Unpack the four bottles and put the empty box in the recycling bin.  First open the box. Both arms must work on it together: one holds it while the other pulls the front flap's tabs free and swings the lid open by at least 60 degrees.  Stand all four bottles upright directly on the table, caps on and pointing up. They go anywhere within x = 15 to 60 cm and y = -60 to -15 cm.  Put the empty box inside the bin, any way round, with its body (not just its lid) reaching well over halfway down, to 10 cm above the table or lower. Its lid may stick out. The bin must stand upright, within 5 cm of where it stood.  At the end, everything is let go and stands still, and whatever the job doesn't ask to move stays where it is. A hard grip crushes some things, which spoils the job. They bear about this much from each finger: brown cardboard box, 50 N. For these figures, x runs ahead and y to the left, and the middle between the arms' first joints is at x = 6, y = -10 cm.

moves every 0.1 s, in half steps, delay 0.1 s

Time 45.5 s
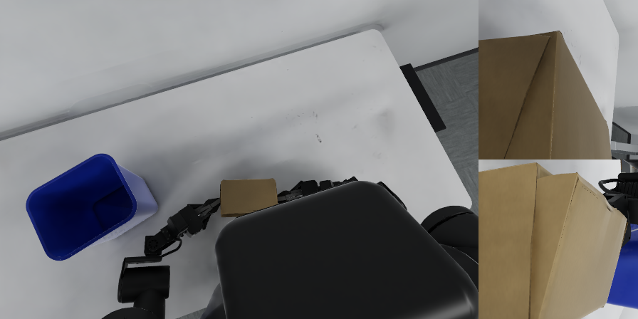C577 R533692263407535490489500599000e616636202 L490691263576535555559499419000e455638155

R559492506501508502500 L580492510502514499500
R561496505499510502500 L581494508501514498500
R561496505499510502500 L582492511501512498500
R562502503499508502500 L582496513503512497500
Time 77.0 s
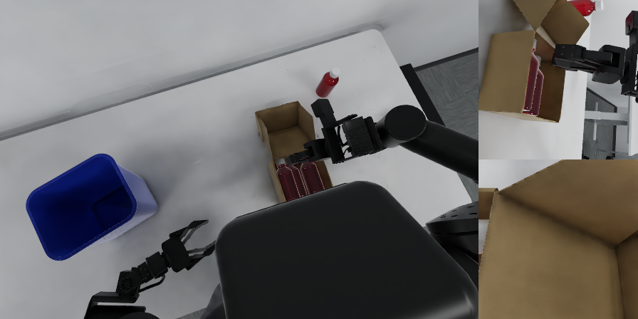C577 R542688293450586496583550524040e638616259 L484670241581531549552500415050e442614139

R465542492511506505500
R471540484
R479536492
R485530496
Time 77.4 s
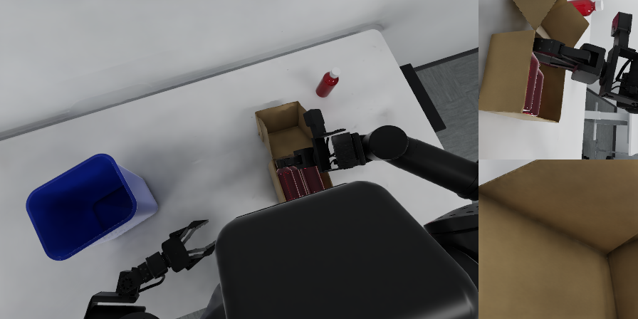C577 R536697291448585501583550524040e635622255 L484670241581531549552500415050e442614139

R490528499
R494528498
R498522499
R500516500
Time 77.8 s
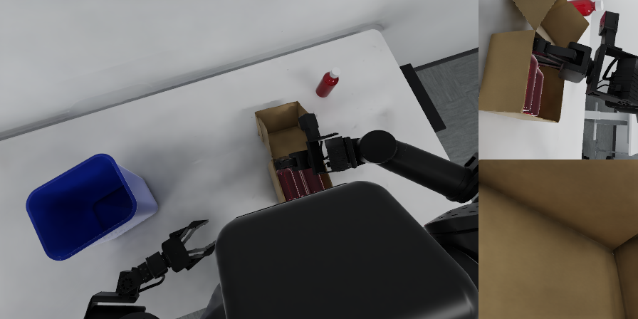C577 R535702291448585501583551524040e633626255 L484670241581531549552500415050e442614139

R499508502500500500493
R499502502501500498493
R500500500501500498486
R498498499500500500486
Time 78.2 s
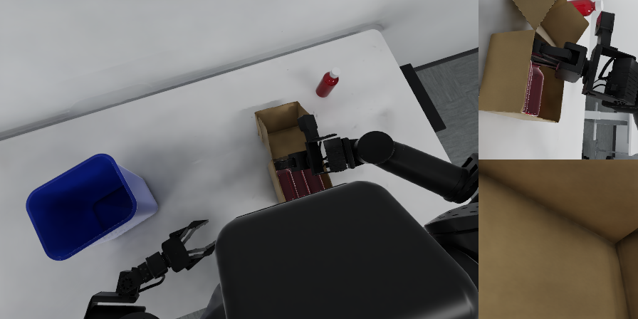C577 R535703291448586501583550524031e632626255 L484670241581531549552500415050e442614139

R500500500500500500486
R500500500500500500486
R500500500500500500493
R500500500500500500493
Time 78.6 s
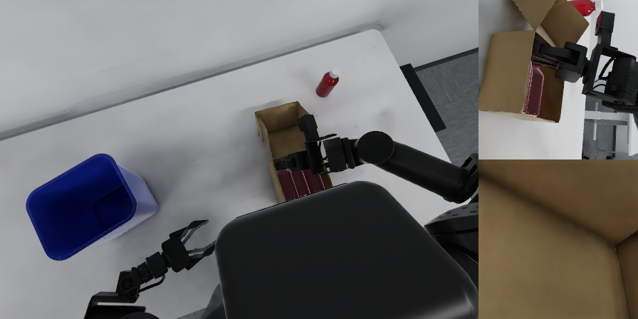C577 R535703291448586501583550524030e632626255 L484670241581531549552500415050e442614139

R500500500500500500493
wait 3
R502482501
R504464501
R507440504
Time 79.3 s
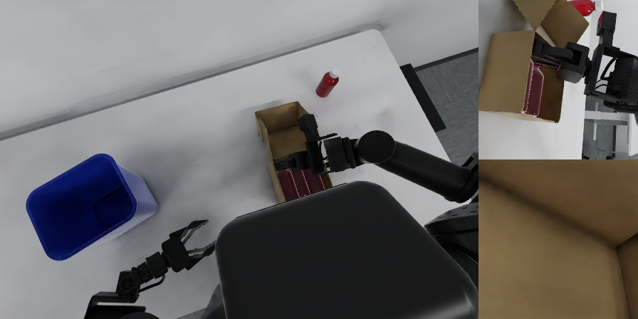C577 R535700291448586501583550524030e634624255 L484670241581531549552500415050e442614139

R512426503
R521422508504500501490
R528428510
R571448522513502498490e554398494
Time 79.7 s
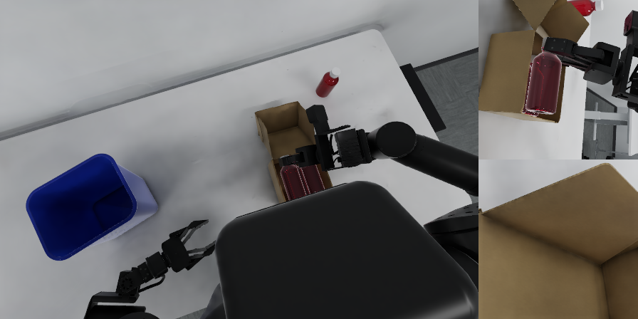C577 R538684292448585502583551524030e640609258 L484670241581531549552500415050e442614139

R606464536523506498490e563318512
R613482528520506495490
R580496504511498491490
R596496506513498489490
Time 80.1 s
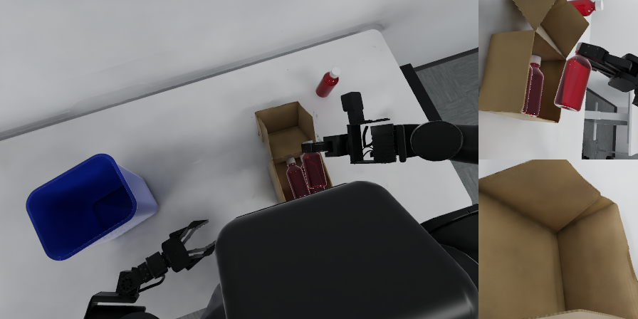C577 R556678300447583517584547527030e646578264 L484670241581531549552500415050e442614139

R611488542528508496490e476390510
R620488567541512493490
R598496572547516495490
R582500575549518497490
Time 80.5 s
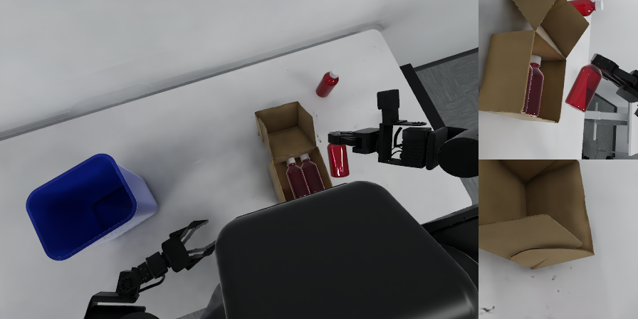C577 R577675313452576544587536533030e643564267 L484670241581531549552500415050e442614139

R556504568552518500490
R537508567554518499490
R520512560554518501490
R514508562556520499490
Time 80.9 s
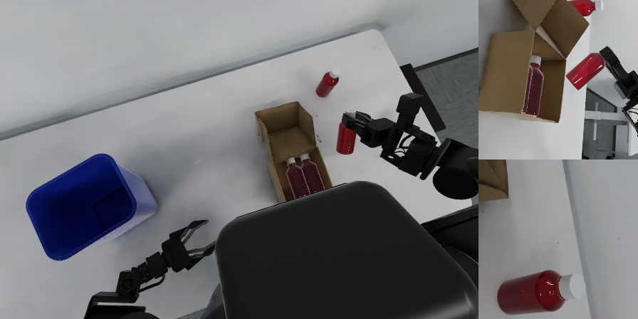C577 R585675328459551576591521535030e647582260 L484670241581531549552500415050e442614139

R507508564556520501490
R502504567558520502490
R503502571560522500490
R501504571558520502490
